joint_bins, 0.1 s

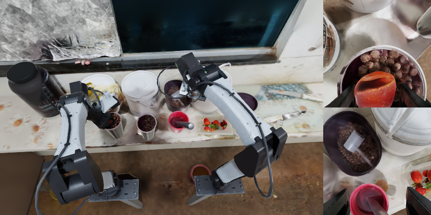R joints 27 87 91 -70 20 43, 331 -129 247, 50 -13 -86, -35 -94 -6, 58. L joints 15 77 66 -66 20 58, 270 242 156, 28 -28 -92, -70 -71 0, 46. Camera -119 21 836, 54 -2 -84, -5 -100 -1

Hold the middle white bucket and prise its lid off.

132 142 141 131 125 123 152 127 129 137 121 128 126 117
